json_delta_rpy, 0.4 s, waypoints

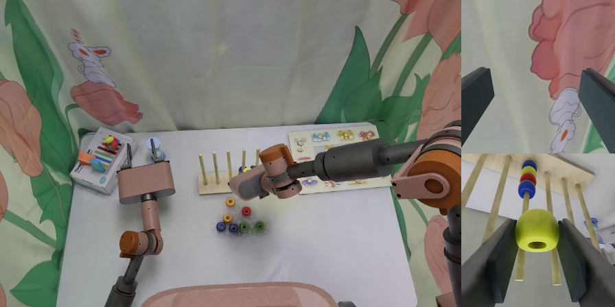R 443 -44 209, 52 23 -82, -40 91 -1, 27. L 557 253 175, 98 18 0, -18 98 0, 59. Camera -8 -2 1171, 47 0 -88, -4 -100 -2

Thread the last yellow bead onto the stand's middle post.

{"right": {"position": {"x": 19.2, "y": -3.3, "z": 48.9}, "rotation": {"roll": 0.4, "pitch": -0.2, "yaw": -20.6}, "grip": 0.00}, "left": {"position": {"x": -0.2, "y": -2.2, "z": -2.0}, "rotation": {"roll": 0.0, "pitch": 0.2, "yaw": 0.1}, "grip": 0.77}}
